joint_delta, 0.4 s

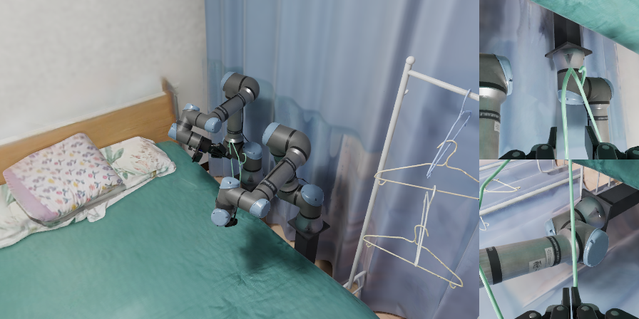R joints -72 -87 -96 -132 142 -28, 286 -77 394, -66 62 -43, -1 -57 -82, 5. L joints -73 -108 -81 -148 68 -7, 384 121 331, -71 -61 -37, 64 -77 3, 30. Camera 1254 1326 1598, -48 -65 -58, -81 59 0

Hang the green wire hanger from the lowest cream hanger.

R500500500500500500495 L494511476513494497499
